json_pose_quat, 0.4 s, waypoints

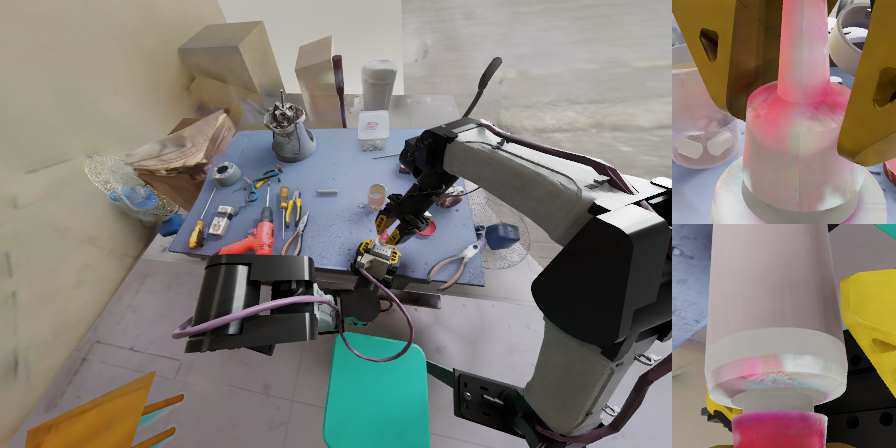R 273 -20 132, -46 46 -76, -70 -71 0, 24. L 263 -16 84, 98 -18 -6, -18 -98 2, 48. Camera 60 -2 568, 45 21 -87, 23 -97 -12
{"right": {"position": [0.273, -0.020, 0.132], "rotation": [0.132, -0.867, 0.357, 0.321], "gripper": 0.024}, "left": {"position": [0.263, -0.016, 0.084], "rotation": [0.069, 0.726, -0.058, 0.682], "gripper": 0.048}}

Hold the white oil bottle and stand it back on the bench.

{"right": {"position": [0.273, -0.020, 0.134], "rotation": [0.134, -0.868, 0.356, 0.320], "gripper": 0.011}, "left": {"position": [0.265, -0.015, 0.079], "rotation": [0.061, 0.729, -0.066, 0.679], "gripper": 0.027}}
